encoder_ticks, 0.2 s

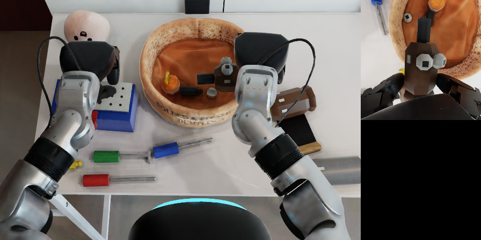R joints -51 -13 36 27 -65 44 33, 415 -81 106, 7 5 -100, 99 12 7, 48, tips -17 56 129, -18 113 126, -50 44 58. L joints -46 40 -42 15 33 30 -22, 396 164 97, -1 -14 -99, 98 -20 1, 4, tips 6 79 119, 8 90 125, 46 41 54. Camera 1 3 849, 40 4 -92, 3 -100 -3
1464,1895,2453,2358,1308,2553,2423,48,-17,56,129,-18,113,126,-50,44,58,1521,2505,1569,2223,2421,2387,1793,4,6,79,119,8,90,125,46,41,54

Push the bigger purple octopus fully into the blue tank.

1419,1916,2437,2423,1320,2540,2387,0,-17,56,129,-18,113,126,-50,44,58,1521,2505,1569,2223,2421,2387,1793,1,6,78,120,8,90,126,46,41,54
